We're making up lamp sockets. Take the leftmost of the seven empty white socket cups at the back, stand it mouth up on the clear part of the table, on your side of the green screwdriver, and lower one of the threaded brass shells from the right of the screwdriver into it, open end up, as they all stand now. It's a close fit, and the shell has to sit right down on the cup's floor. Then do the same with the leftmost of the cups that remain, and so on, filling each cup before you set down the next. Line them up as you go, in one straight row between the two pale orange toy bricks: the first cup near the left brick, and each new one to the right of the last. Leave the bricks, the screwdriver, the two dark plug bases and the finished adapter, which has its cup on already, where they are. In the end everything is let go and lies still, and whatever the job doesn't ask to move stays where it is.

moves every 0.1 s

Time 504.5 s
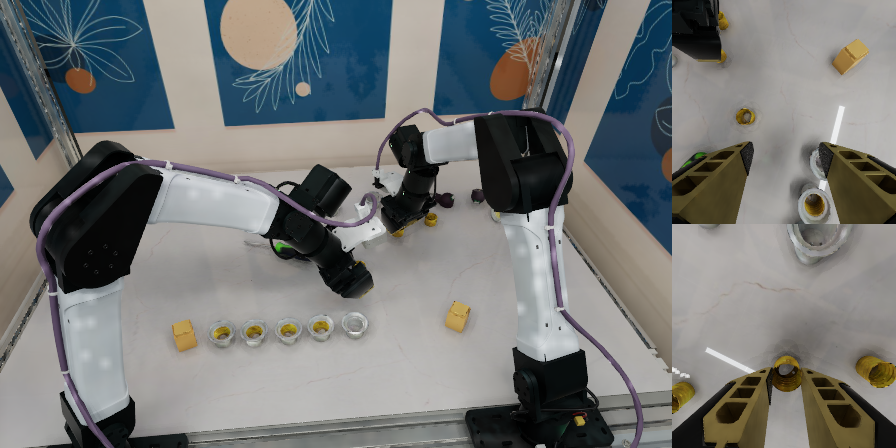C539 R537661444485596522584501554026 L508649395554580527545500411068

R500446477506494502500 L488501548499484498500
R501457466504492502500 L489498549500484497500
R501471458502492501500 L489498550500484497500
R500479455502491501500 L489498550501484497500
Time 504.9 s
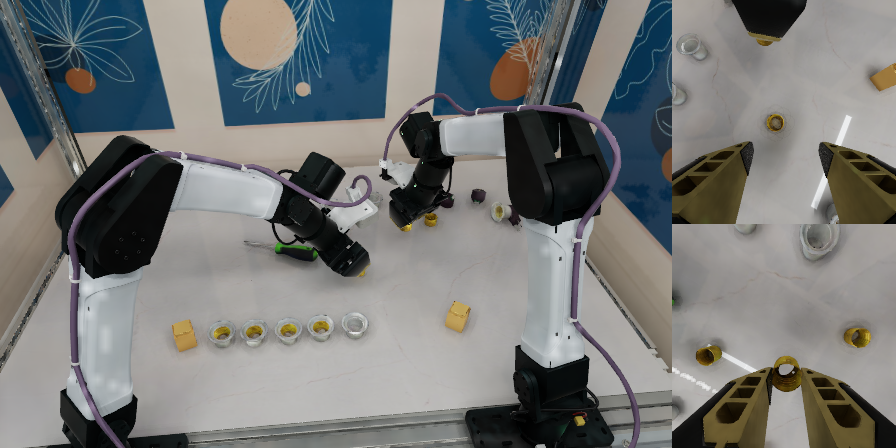C539 R540652434483596523582501557026 L506650409552579534556499417068

R495482456503491502500 L489499551501484497500
R492483457504491503500 L488499550501484498500
R489484460505491503500 L488498551501484497500
R486485462506491503500 L486498551501484498500
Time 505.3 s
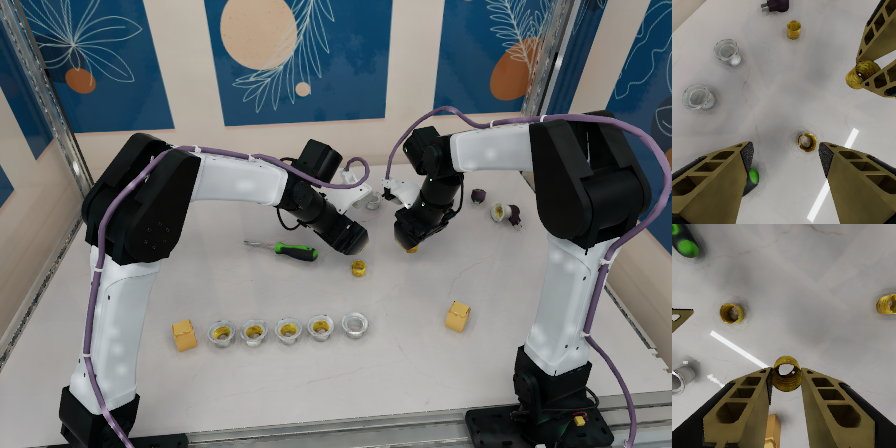C539 R540651417482597519577502563026 L504650423549577541566498425068

R482485465507491504500 L485500550500484498500
R479485468507492505500 L484501549500483498500
R475486471508493505500 L484503548500483498500
R472486473508494505500 L484504547500483498500
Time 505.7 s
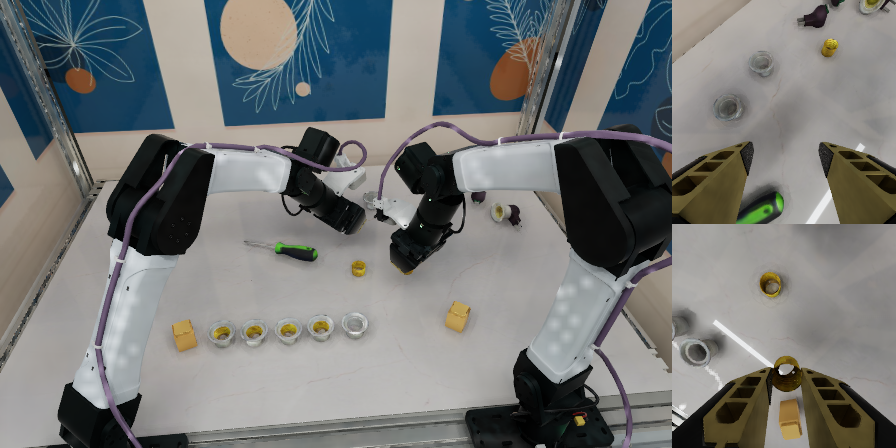C539 R535651403480597516570503571026 L503650438545575548575498434068

R468488474507495505500 L484505548500483498500
R468489477507496505500 L483506548500483498500
R467492480508497505500 L482510548500483499500
R467494481508498505500 L481513546500483499500
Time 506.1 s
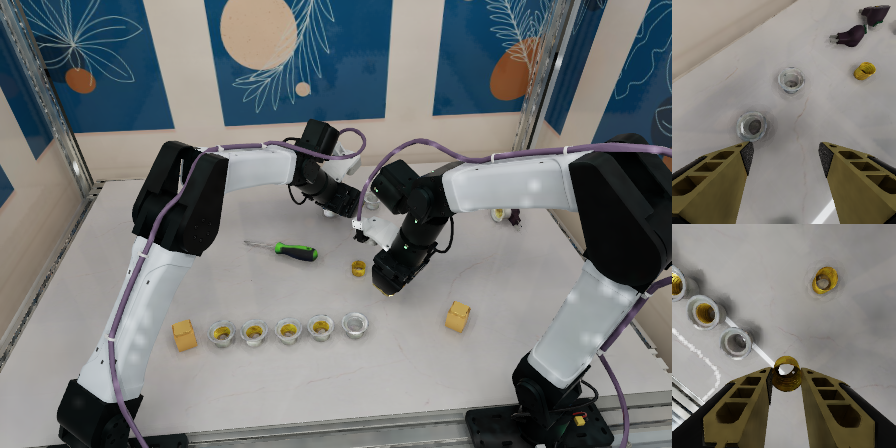C539 R525652391477596513563505577026 L501652452540573555583497444068

R467495485508499505500 L481515540499484499500
R469495490509500505500 L482515532499486499500
R473494496509501505500 L483513525499489499500
R477495500509502504500 L485509519499491500500
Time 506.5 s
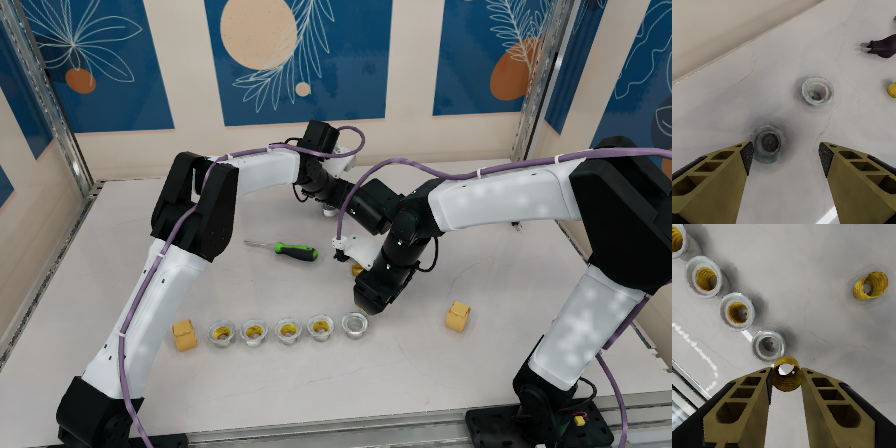C539 R517654383475596512559505581026 L500656460535573558588497452068

R480496503508502504500 L487506516500493500500
R482497504507502504500 L488504514500494500500
R485499504507502503500 L488505512500495500500
R486500505506502503500 L487505512499495500500
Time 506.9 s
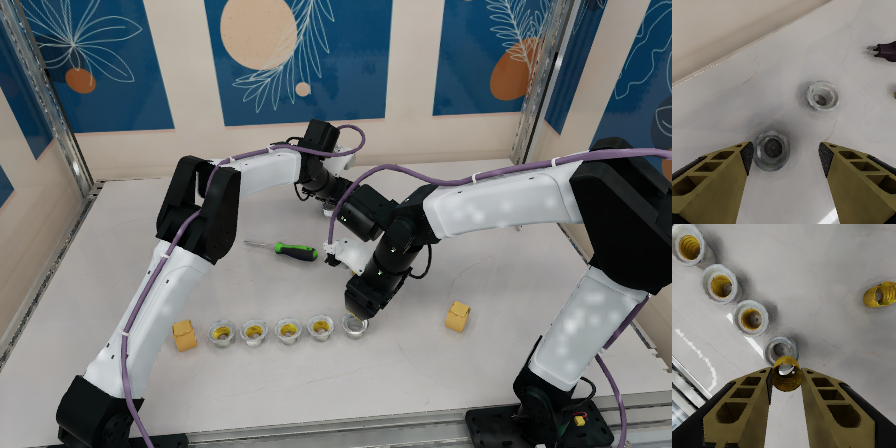C539 R513654381473595513558505581026 L500657462534573559588497453068

R488500506506502502500 L487505510499495500500
R488500507506502502500 L488504509499496500500
R488499506506502502500 L488504507500496500500
R487500505506502502500 L489503508500496499500
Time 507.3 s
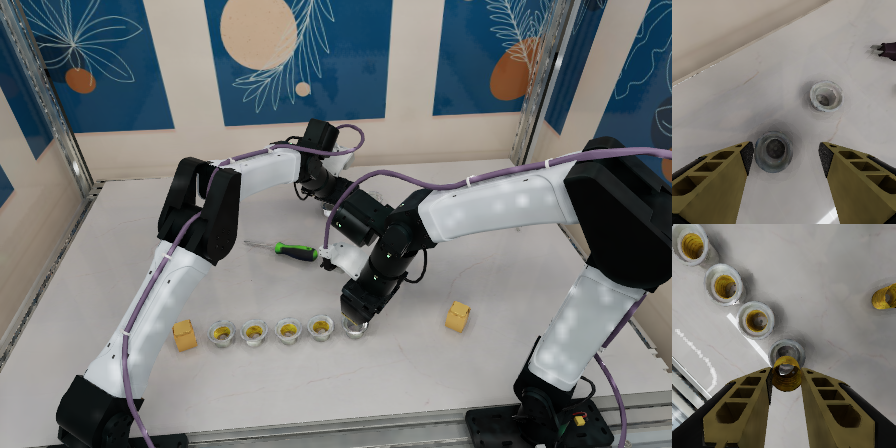C539 R512655380473595513558505581026 L499657463533574559589497454068

R488499506506502502500 L489504508500496499500
R490498507506503502500 L491504507500496499500
R492497509506503502500 L494503505
R493497509506502502500 L499499503
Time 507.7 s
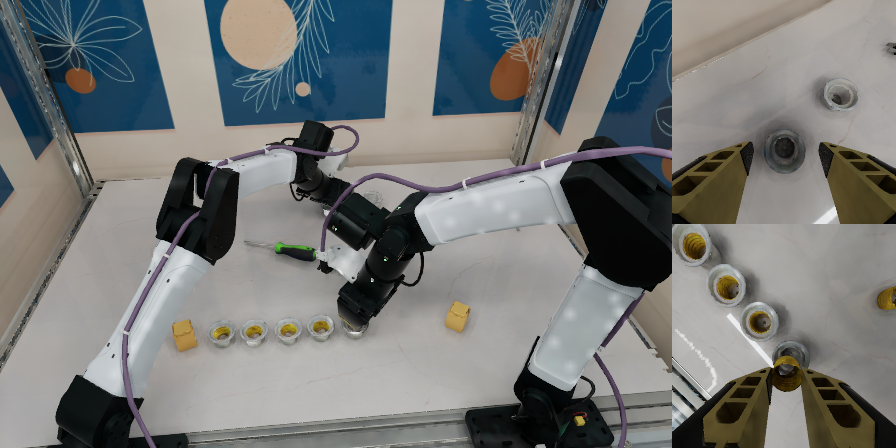C539 R511656379474595514559505581026 L496659464531575559590496457068

R493497509506502502500 L502496502
R493497509506502502500 L503496502
R494497508505502502500 L503496502
R496498506503501502500 L503496501
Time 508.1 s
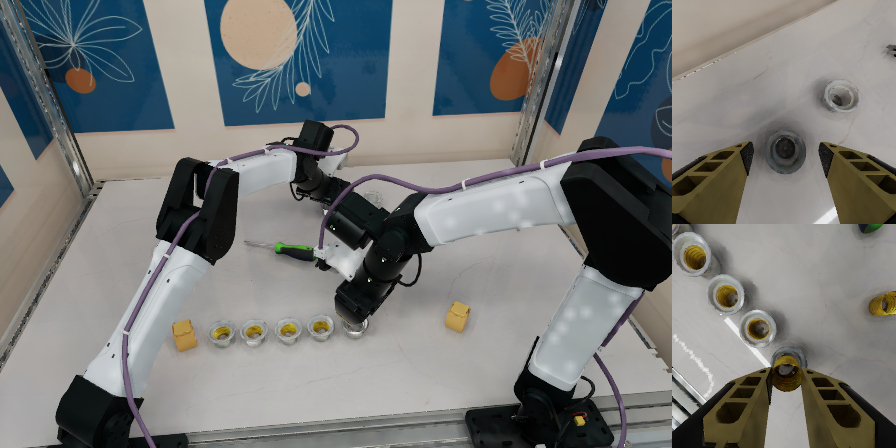C539 R509655381472594518560502580026 L496658464531574559590496457068

R498499503 L503498501
L502499500
L502499501
hold
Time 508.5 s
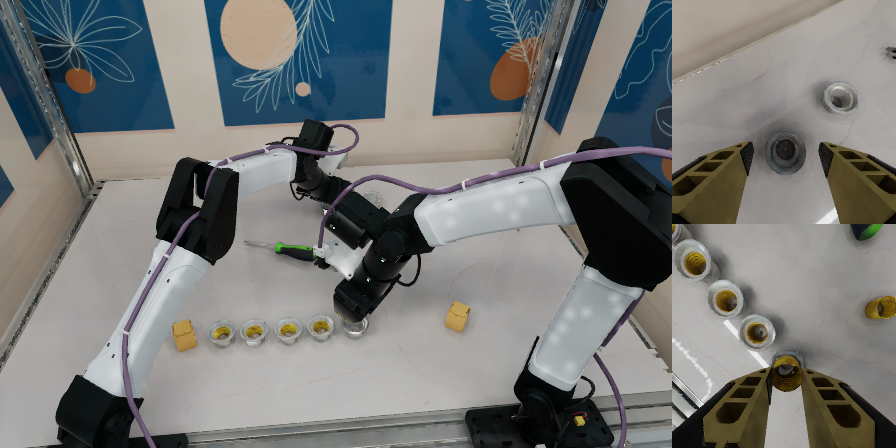C539 R509655382472594519560502580026 L496658465531574560590496457068

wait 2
R501506499499500498500 L500506499499501501500
R502510498498500496500 L499511499
R503513498497500496500 L499515498498500502500
R502509498498500497500 L500513498
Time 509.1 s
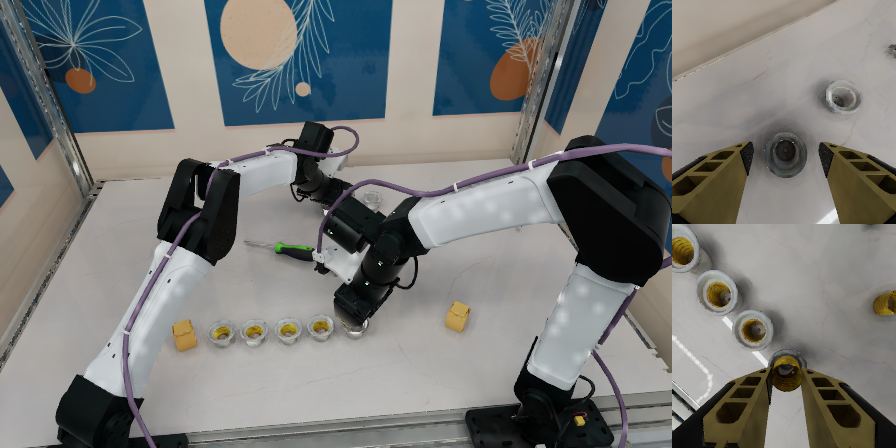C539 R510657381474595517560501580026 L496659465531574560590496457068

R502507498498500498500 L499514497
R502507498498500498500 L498512498498500501500
R502509498498500497500 L498512498
R502509498498500497500 L499514496497501502500
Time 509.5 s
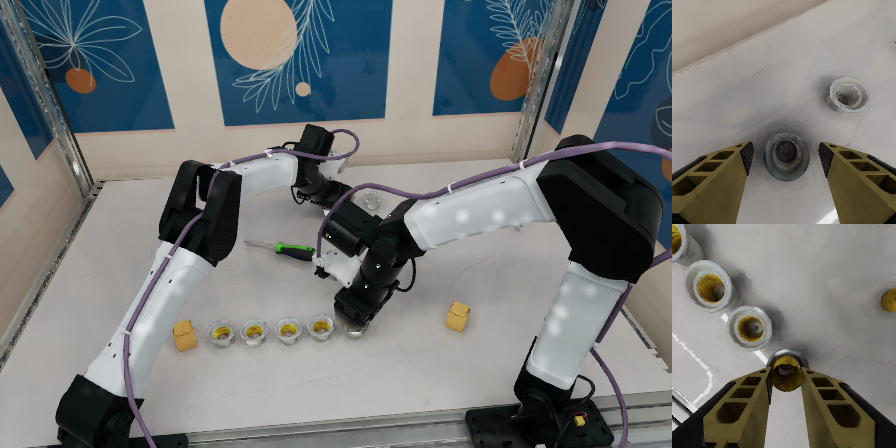C539 R510660381477596516560501580026 L496661465531574559591496458068

R502508498498500497500 L499516495497501502500
R502506498498500498500 L498517495496501502500
R501504499 L498512496497500501500
R501502499 L498508496
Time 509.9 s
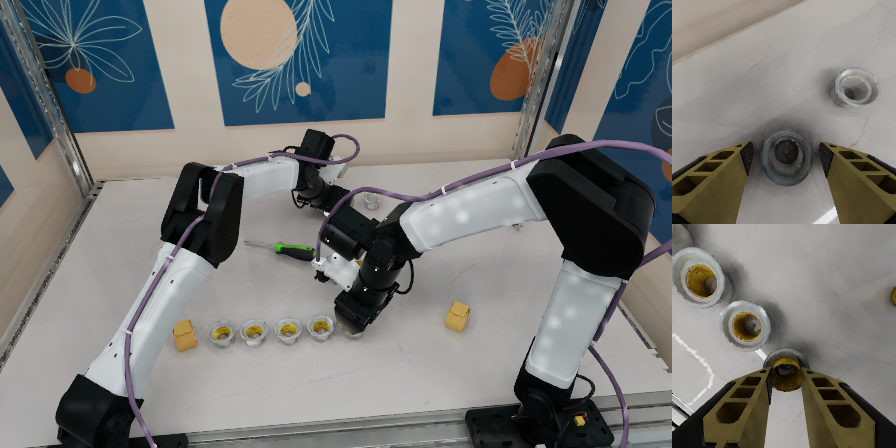C539 R511662380479597514560501580026 L495664465530575558591496458068

L499506496
L499505496
L499505496
L499505496
L499505497
L499505497
L499505497
L499505497
L499505497
L499505497
L499505497
L499504497
L500503498
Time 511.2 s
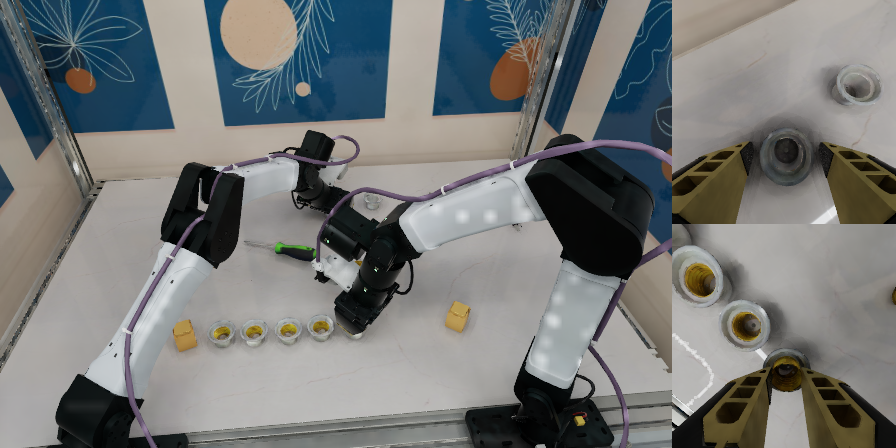C539 R511662380479597514560501580026 L495665464530576558591496458068

L500502498
L500501498
L500502498
L500501499
hold
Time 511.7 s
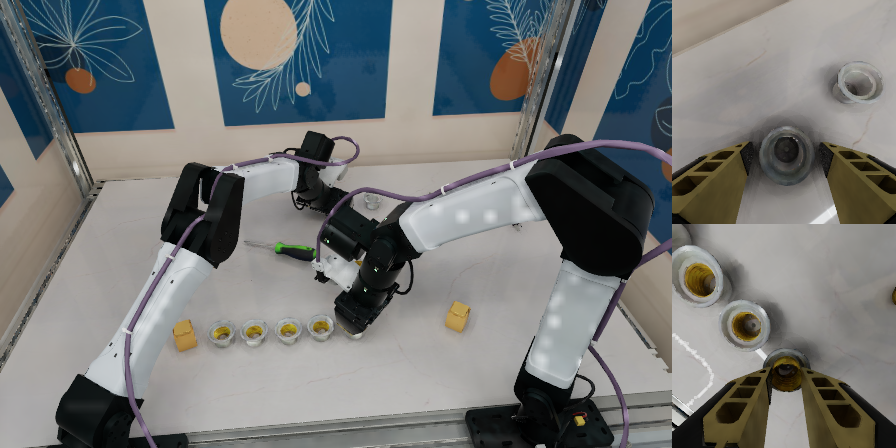C539 R511662380479597514560501580026 L495666464530576557591496458068

hold
hold
hold
hold
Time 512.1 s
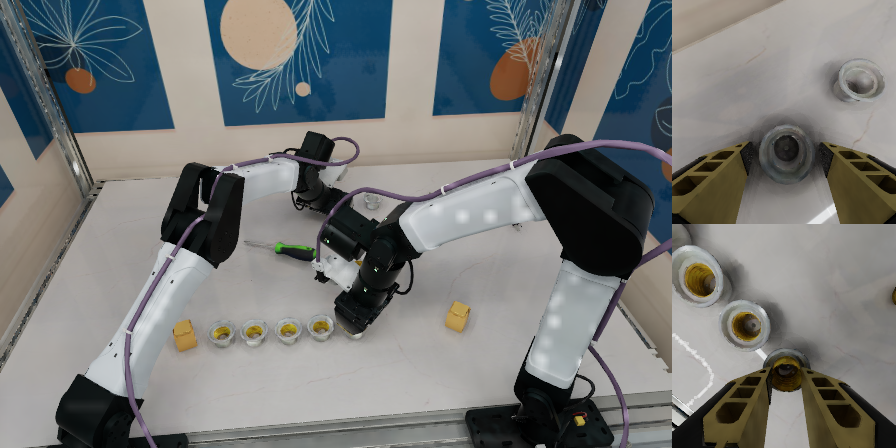C539 R511662380479597514560501580026 L495666464529577557591496458068

hold
L501498501
L501497501
L501497501
R500500500500500499514 L500497502501500500475
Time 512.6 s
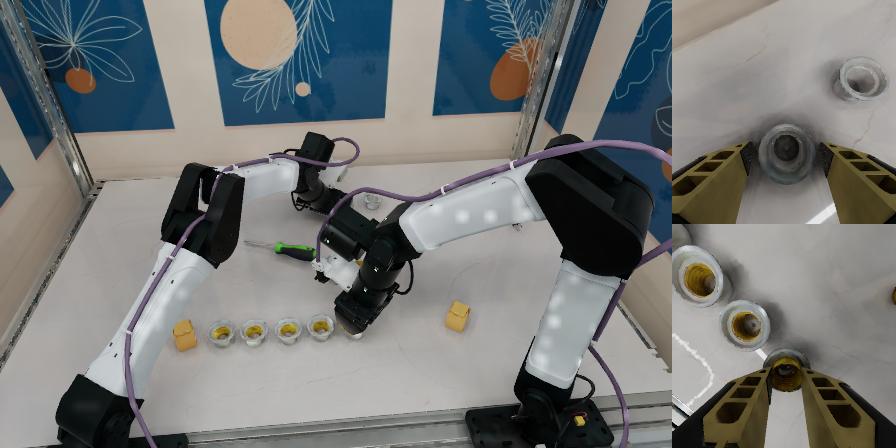C539 R511662380479597514560501580028 L495666463529577557591496458062

R500500500500500499510 L500497501501500500475
R500500500500500500506 L501497501501500500487
R501501499 L501498501
R501501499 L500498501
